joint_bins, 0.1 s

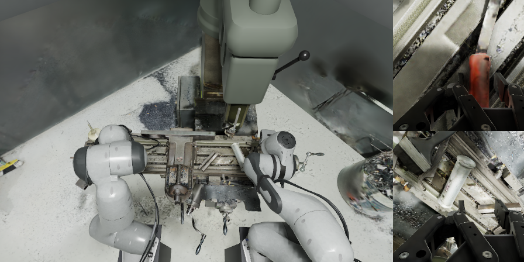R joints 1 -41 5 -164 10 136 -43, 368 -255 262, 23 9 -97, -68 73 -9, 43. L joints -16 20 29 -142 -69 151 -51, 450 410 19, 19 -26 -95, -79 -61 1, 43. Camera -86 24 1263, 51 1 -86, 3 -100 1

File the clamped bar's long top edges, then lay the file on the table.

128 128 128 128 128 128 128 127 128 128 128 128 128 128 128 127
